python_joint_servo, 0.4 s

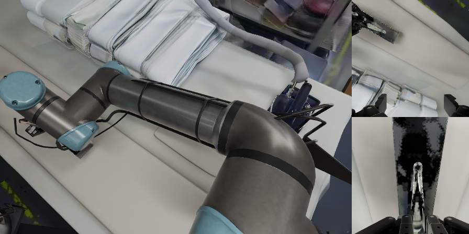R joints 153 -29 42 -130 -92 5, 332 392 99, 24 39 -89, -84 54 0, 18. L joints 72 -126 112 -104 -81 -15, 381 582 430, 49 1 -87, -1 100 1, 88. Camera 20 -53 686, 51 7 -85, 7 -100 -4
right.servo_j([2.665, -0.503, 0.732, -2.268, -1.614, 0.082])
right.gripper.move(0.018)
left.servo_j([1.260, -2.196, 1.950, -1.816, -1.415, -0.269])
left.gripper.move(0.088)

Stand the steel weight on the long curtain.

right.servo_j([2.671, -0.490, 0.717, -2.265, -1.616, 0.086])
right.gripper.move(0.000)
